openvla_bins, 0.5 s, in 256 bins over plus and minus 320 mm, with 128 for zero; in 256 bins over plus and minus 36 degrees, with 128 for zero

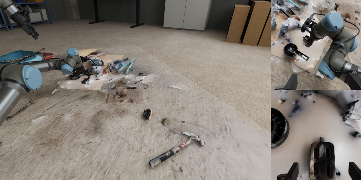R -451 -109 1448, 4 54 84, 100 5 -8, 88. L -665 -358 1116, 45 65 61, 38 48 -79, 87. Camera 688, 0 -86 -50

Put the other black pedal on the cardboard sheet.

145 131 122 128 128 128 254 128 128 128 128 128 128 254
